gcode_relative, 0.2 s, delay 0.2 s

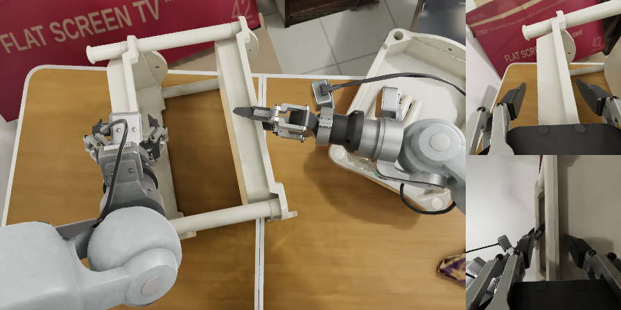R 465 106 267, 16 97 -16, 4 -17 -98, 50. L 455 306 250, 67 30 -68, 22 -95 -20, 75. Camera 284 118 841, 20 0 -98, 4 -100 0

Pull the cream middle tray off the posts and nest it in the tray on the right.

T1 G91 G1 X-0.6 Y-0.1 Z-0.5 A0.0 B0.0 C0.0 S10.7
T2 G91 G1 X0.0 Y0.0 Z0.0 A0.0 B0.0 C0.0 S34.9
